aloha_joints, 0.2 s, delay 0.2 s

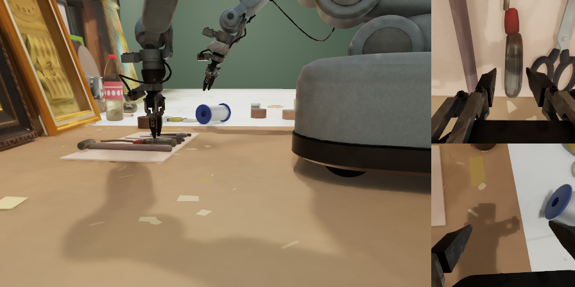R joints 8 21 -83 89 98 -25 13, 457 -410 156, 34 5 -94, 14 -99 0, 101. L joints 13 -75 58 -58 -136 27 -61, 455 47 46, -3 1 -100, 17 -99 -1, 41. Camera -32 979 215, 30 -93 -19, -95 -31 0
[0.218, -1.310, 1.008, -1.015, -2.365, 0.470, -1.064, 0.41, 0.132, 0.366, -1.453, 1.552, 1.710, -0.437, 0.232, 1.00]

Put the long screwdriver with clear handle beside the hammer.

[0.192, -1.227, 1.016, -1.376, -2.259, 0.209, -1.214, 0.93, 0.132, 0.366, -1.453, 1.552, 1.710, -0.437, 0.232, 1.00]
